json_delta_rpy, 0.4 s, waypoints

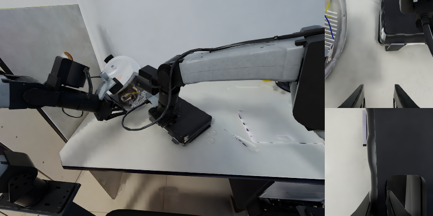R 259 61 42, 19 17 -97, 70 -72 2, 14. L 258 212 112, 51 -55 -66, -72 -69 1, 30. Camera -86 6 413, 76 12 -64, 11 -99 -6

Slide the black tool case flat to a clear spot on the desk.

{"right": {"position": {"x": -11.4, "y": 7.8, "z": 2.0}, "rotation": {"roll": 0.4, "pitch": 1.1, "yaw": -1.5}, "grip": 0.00}, "left": {"position": {"x": 0.1, "y": -0.1, "z": 0.1}, "grip": 0.30}}
